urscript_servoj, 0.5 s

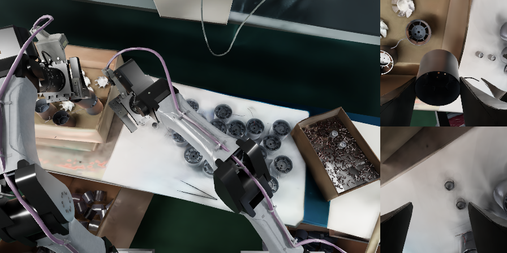R joints 44 140 130 -47 -5 0, 402 183 87, 32 44 -84, 72 -68 -8, 74. L joints 20 108 102 -56 19 10, 422 333 181, 53 -15 -84, 4 -98 20, 53. Camera 49 25 814, 41 1 -91, 2 -100 0
servoj([0.7665, 2.4437, 2.2737, -0.8275, -0.0884, 0.0074]) # right
rq_move(39) # right
servoj([0.3523, 1.8827, 1.7715, -0.9701, 0.3289, 0.1783]) # left
rq_move(99) # left

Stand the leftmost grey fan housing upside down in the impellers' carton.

servoj([0.7782, 2.4720, 2.3489, -0.8304, -0.0075, -0.0010]) # right
servoj([0.3253, 2.0683, 1.8218, -1.0619, 0.1100, 0.3815]) # left
rq_move(150) # left
